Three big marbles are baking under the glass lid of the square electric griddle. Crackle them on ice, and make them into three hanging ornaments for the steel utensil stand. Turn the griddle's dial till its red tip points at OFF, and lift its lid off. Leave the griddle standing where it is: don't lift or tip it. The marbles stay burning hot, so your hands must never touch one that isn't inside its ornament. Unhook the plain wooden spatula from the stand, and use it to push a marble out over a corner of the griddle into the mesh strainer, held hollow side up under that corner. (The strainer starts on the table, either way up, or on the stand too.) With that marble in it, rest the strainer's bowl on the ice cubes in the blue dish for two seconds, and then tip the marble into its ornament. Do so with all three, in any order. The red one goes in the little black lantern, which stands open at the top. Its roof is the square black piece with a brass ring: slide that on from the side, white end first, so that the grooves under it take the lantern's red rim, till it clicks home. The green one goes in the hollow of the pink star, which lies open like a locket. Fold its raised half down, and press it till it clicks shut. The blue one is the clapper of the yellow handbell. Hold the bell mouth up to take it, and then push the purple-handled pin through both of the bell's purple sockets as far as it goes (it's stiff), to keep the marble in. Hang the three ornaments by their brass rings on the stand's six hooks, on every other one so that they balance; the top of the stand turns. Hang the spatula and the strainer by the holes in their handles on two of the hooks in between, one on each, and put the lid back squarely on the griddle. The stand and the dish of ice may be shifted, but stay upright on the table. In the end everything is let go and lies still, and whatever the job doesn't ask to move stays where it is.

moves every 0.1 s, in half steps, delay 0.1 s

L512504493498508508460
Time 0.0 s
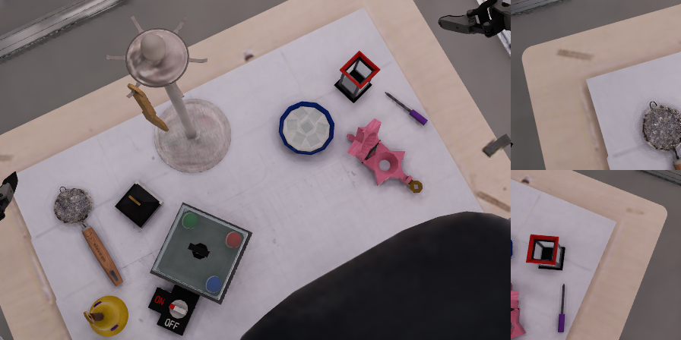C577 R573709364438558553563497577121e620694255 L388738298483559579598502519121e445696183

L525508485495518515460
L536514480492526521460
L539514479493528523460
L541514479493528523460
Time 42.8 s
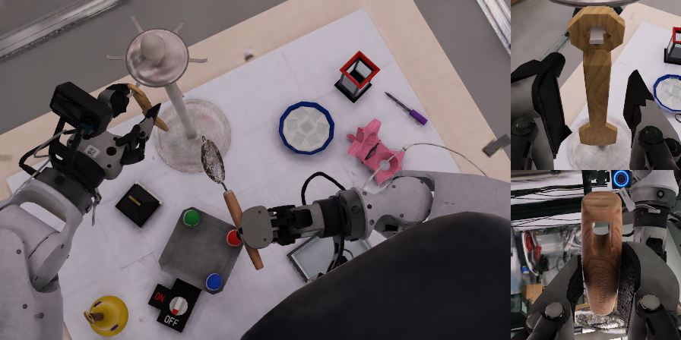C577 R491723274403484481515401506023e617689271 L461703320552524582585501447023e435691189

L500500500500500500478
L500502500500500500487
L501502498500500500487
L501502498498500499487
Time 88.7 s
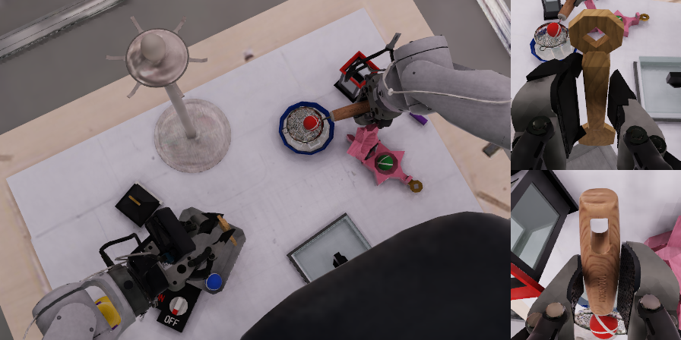C577 R549774339481597513528518406023e616680284 L489728278578525557559498420014e423679172

R499506502e497490512
R502504505
R503504504
R504506502
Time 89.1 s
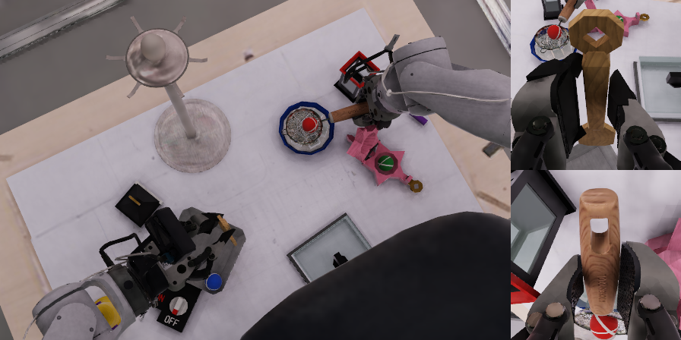C577 R548775339480597513528518406023e615679285 L489728278578525557559498420014e423679172

R500500500
hold
hold
hold
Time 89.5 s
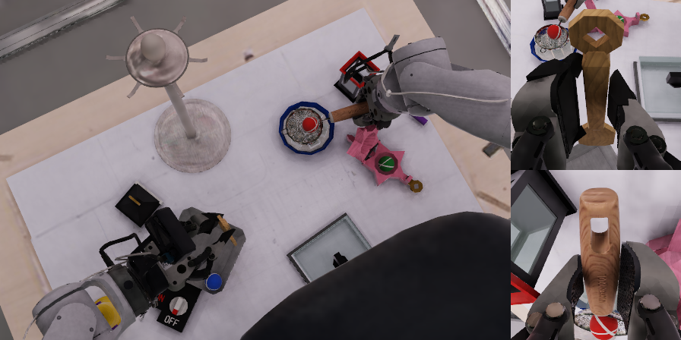C577 R548775339481597513528518406023e615679285 L489728278578525557559498420014e423679172

R500502500
R500504500
hold
hold
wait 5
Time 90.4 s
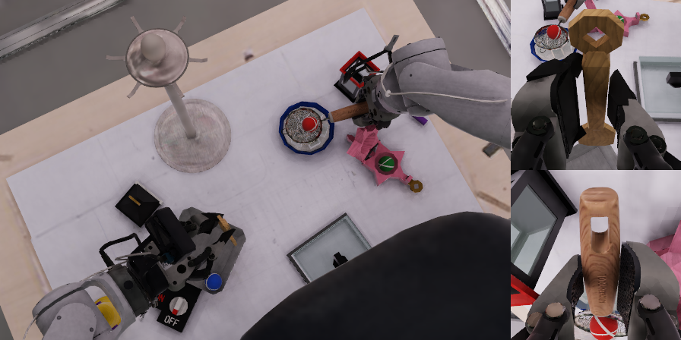C577 R548775339481597513528519406023e615679285 L489728278578525557559498420014e423679172

hold
hold
hold
hold
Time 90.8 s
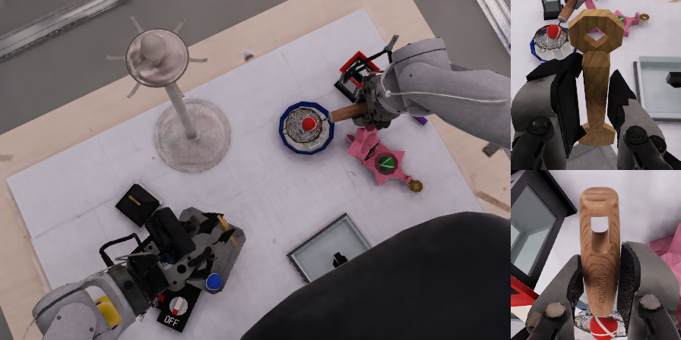C577 R548775339481597513528519406023e615679285 L489728278578525557559498420014e423679172

hold
hold
hold
hold
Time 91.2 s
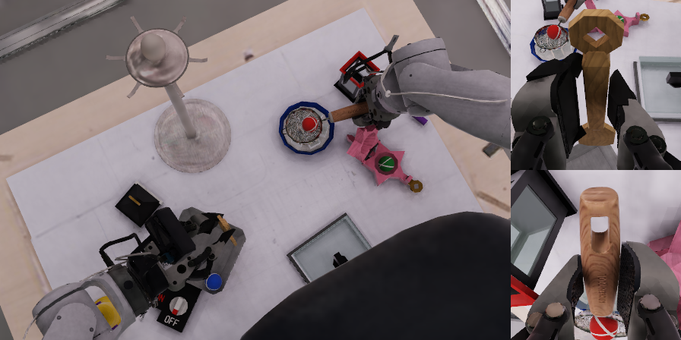C577 R548775339481597513528519406023e615679285 L489728278578525557559498420014e423679172

hold
hold
hold
hold
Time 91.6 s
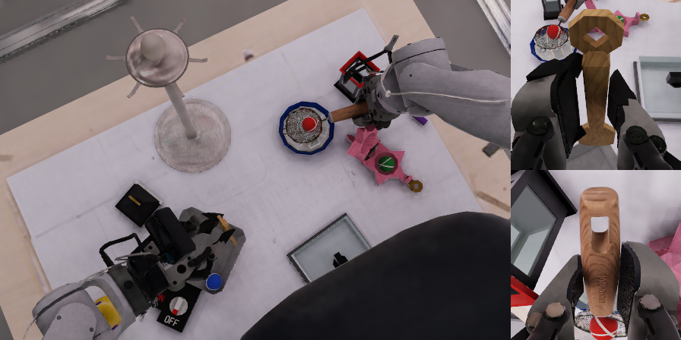C577 R548775339481597513528519406023e615679285 L489728278578525557559498420014e423679172

hold
hold
hold
hold
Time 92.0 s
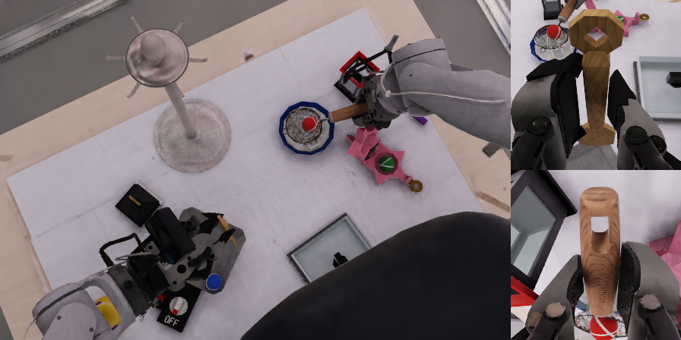C577 R548775339481597513528519406023e615679285 L489728278578525557559498420014e423679172

hold
R500476500501498503490
R500452500
R508420519511492510490
